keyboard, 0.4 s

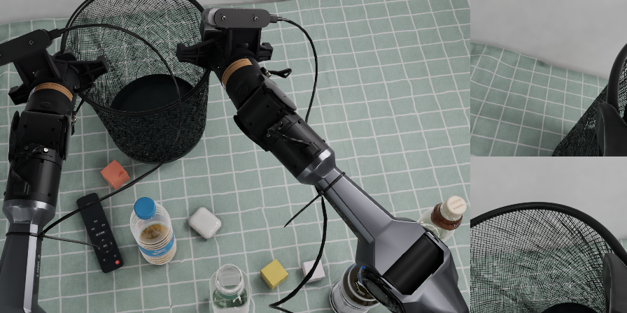R -37 744 542, -34 37 86, 92 32 23, 10. L -251 749 491, -10 53 84, 94 -22 25, 10. Camera 1055, 0 91 40, 100 0 0

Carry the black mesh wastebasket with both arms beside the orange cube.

R> a1 f19 x7 L> a1 f19 x7
